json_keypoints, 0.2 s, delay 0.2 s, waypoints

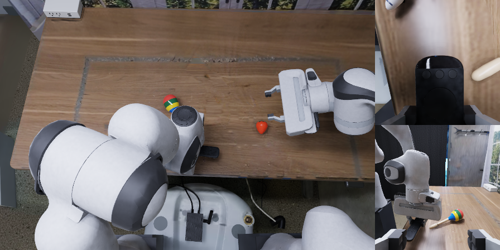R 434 -195 237, -1 95 -33, 100 0 0, 63. L 348 34 50, -6 -11 -99, 98 -18 -4, 40. Camera 65 57 1065, 35 0 -94, -1 -100 0
{"right": {"points": [434.4, -308.4, 276.5, 392.4, -195.1, 237.5, 475.1, -194.8, 237.4]}, "left": {"points": [354.9, 46.8, 169.6, 377.6, 28.9, 49.3, 318.4, 39.5, 51.6]}}

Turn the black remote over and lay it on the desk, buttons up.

{"right": {"points": [434.3, -308.6, 277.4, 392.9, -195.4, 237.2, 476.5, -195.5, 237.6]}, "left": {"points": [354.7, 26.1, 159.0, 380.8, 22.1, 39.0, 328.6, 31.6, 39.0]}}
